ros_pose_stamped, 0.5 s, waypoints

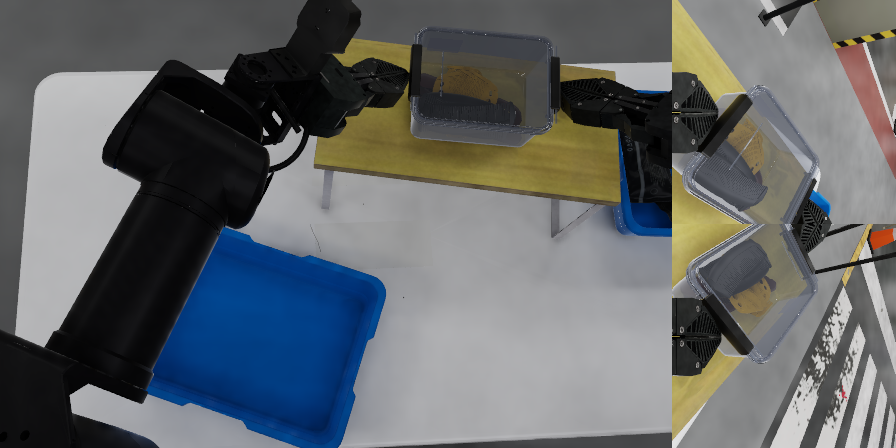R 690 -102 237, 59 56 -58, 69 -72 1, 0. L 706 112 235, 50 -64 -58, -79 -61 -1, 0. Camera 294 210 869, 33 -4 -94, 0 -100 4
right_pose: {position: {x: 0.6899, y: -0.1025, z: 0.2374}, orientation: {x: -0.822, y: -0.334, z: -0.429, w: 0.168}}
right_gripper: {position: 0.0000}
left_pose: {position: {x: 0.7061, y: 0.1120, z: 0.2350}, orientation: {x: 0.796, y: -0.395, z: 0.412, w: 0.200}}
left_gripper: {position: 0.0000}

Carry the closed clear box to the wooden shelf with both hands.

right_pose: {position: {x: 0.6822, y: -0.1113, z: 0.2366}, orientation: {x: -0.820, y: -0.340, z: -0.425, w: 0.177}}
left_pose: {position: {x: 0.7027, y: 0.1197, z: 0.2379}, orientation: {x: 0.791, y: -0.401, z: 0.411, w: 0.209}}
